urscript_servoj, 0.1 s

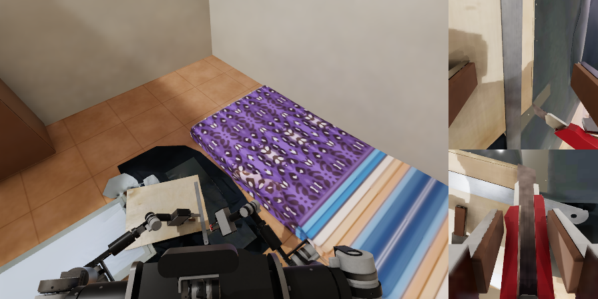R joints 119 -93 -121 -75 42 80 99, 370 5 81, 2 60 -80, -92 -29 -25, 27. L joints -100 -74 143 -94 -49 42 -47, 449 114 53, 16 -78 -61, 11 -60 79, 59. Camera -41 -53 1352, 62 -3 -79, -7 -100 -2
servoj([2.0704, -1.6298, -2.1141, -1.3056, 0.7398, 1.3949, 1.7360]) # right
rq_move(161) # right
servoj([-1.7408, -1.2942, 2.4951, -1.6334, -0.8621, 0.7377, -0.8265]) # left
rq_move(52) # left

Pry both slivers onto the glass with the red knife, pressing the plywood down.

servoj([2.0728, -1.6322, -2.1103, -1.3023, 0.7450, 1.4083, 1.7420]) # right
rq_move(254) # right
servoj([-1.7415, -1.2932, 2.4967, -1.6309, -0.8626, 0.7405, -0.8265]) # left
rq_move(49) # left
